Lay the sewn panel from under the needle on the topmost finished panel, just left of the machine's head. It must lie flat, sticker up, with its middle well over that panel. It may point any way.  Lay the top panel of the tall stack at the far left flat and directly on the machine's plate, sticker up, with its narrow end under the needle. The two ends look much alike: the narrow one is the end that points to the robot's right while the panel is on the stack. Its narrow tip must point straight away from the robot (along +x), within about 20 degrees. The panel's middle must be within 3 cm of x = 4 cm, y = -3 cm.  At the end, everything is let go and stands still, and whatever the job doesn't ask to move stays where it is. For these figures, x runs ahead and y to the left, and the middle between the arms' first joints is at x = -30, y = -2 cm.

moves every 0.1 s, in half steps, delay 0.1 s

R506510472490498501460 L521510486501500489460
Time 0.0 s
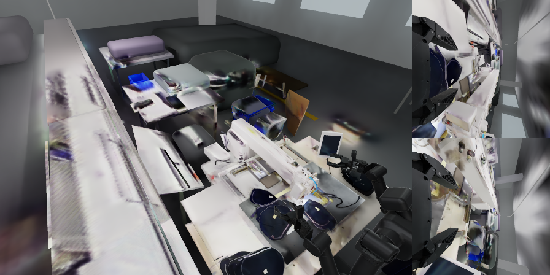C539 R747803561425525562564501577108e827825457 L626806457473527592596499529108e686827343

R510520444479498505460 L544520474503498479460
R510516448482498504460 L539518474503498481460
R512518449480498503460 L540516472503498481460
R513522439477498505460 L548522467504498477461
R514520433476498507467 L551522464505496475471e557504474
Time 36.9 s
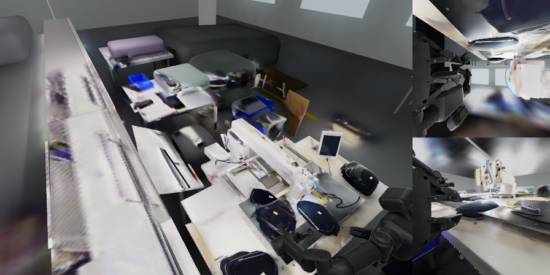C539 R757862435414526544523597488039e870802436 L677830419591500541500400500036e641770345

done
